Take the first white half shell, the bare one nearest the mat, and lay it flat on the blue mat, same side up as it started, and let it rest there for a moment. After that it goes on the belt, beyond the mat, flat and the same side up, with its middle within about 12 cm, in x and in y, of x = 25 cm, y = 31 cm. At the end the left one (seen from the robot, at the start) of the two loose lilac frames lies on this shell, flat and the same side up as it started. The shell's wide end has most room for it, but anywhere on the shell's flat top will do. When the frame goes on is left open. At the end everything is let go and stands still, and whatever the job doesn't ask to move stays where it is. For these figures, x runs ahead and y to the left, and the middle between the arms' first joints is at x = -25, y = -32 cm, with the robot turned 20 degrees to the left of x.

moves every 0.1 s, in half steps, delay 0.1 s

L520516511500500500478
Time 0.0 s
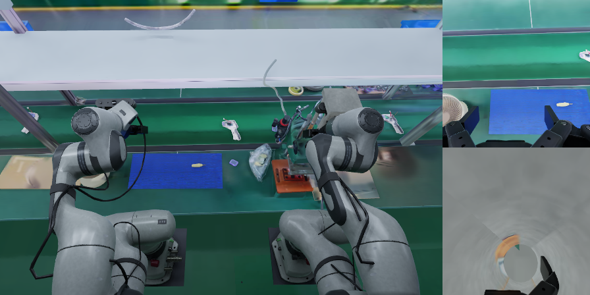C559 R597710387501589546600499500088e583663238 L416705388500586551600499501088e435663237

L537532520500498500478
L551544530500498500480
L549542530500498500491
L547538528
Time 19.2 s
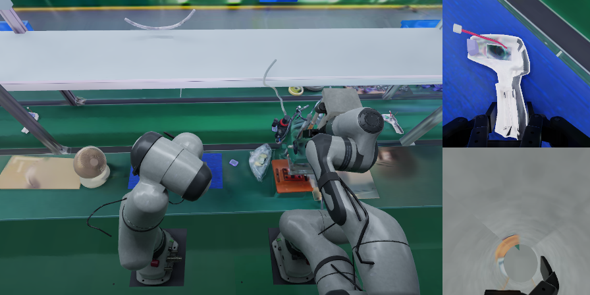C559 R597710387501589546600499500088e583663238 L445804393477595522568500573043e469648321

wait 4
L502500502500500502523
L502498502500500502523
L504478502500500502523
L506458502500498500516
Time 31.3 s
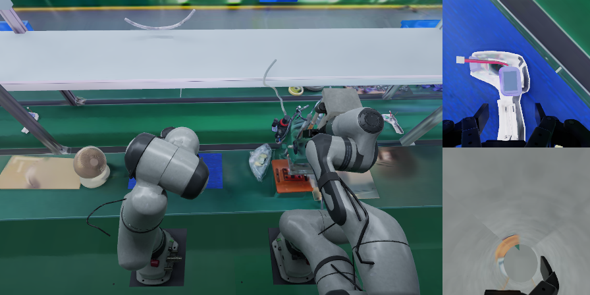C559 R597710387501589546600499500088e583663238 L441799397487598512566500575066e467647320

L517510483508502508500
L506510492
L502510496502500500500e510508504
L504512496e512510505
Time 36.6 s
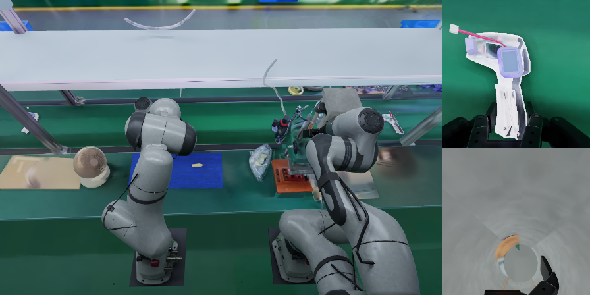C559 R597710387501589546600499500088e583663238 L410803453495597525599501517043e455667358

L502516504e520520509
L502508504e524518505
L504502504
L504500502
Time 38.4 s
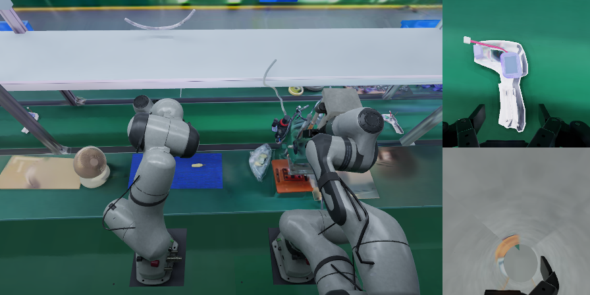C559 R597710387501589546600499500088e583663238 L411797452495596527599500517074e457664355

L508480448512500501500
L506492460510500500500e493474474
L503496478e501488486
L505494482
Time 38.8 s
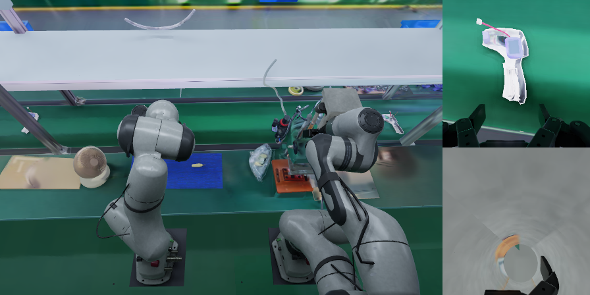C559 R597710387501589546600499500088e583663238 L412793443495594534599500517074e455656348

L503494480504500502500
L501494476
L503496480
L505496486502500500500
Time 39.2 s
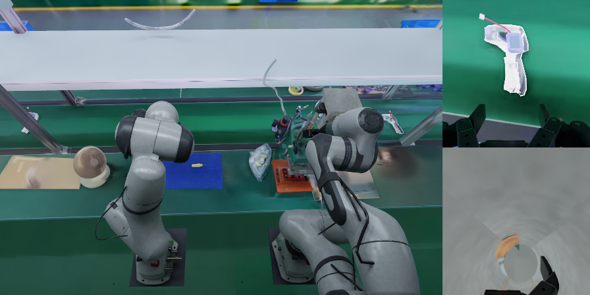C559 R597710387501589546600499500088e583663238 L412792440494593536599500517074e454654346

L503494484
L503496480504502500500
L503496484
L500498492
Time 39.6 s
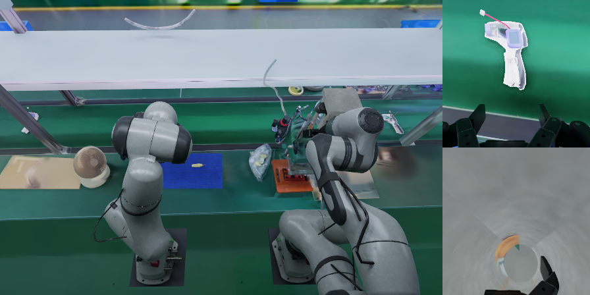C559 R597710387501589546600499500088e583663238 L413792436494592538599500516074e453653344

hold
hold
hold
hold
hold
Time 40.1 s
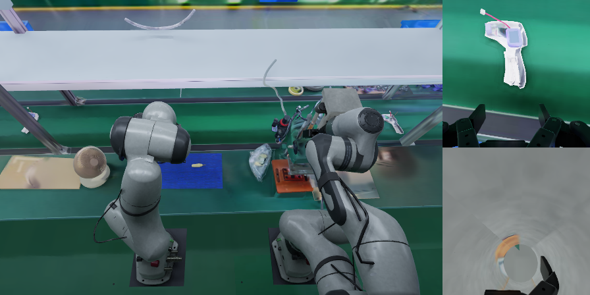C559 R597710387501589546600499500088e583663238 L413791436494592538599500516074e452652343

hold
hold
hold
hold
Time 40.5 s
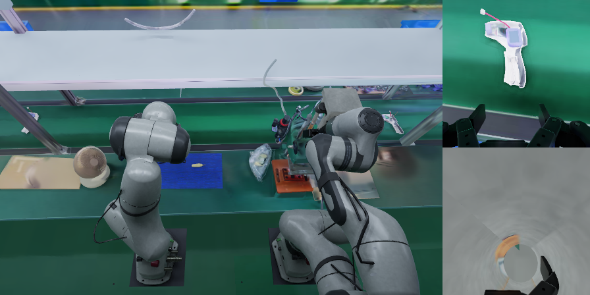C559 R597710387501589546600499500088e583663238 L413791436494592538599500516074e452652343

hold
hold
hold
hold
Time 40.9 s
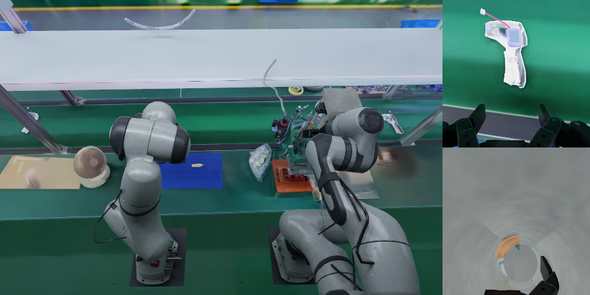C559 R597710387501589546600499500088e583663238 L413791436494592538599500516074e452652343

hold
hold
hold
hold
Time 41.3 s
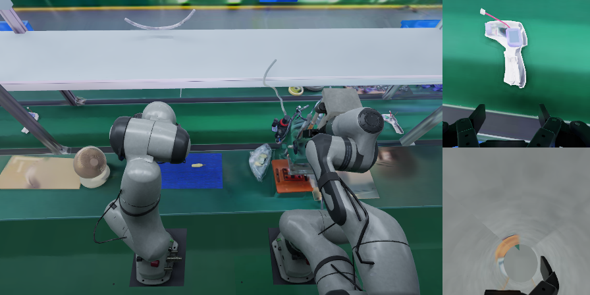C559 R597710387501589546600499500088e583663238 L413791436494592538599500516074e452652343

done
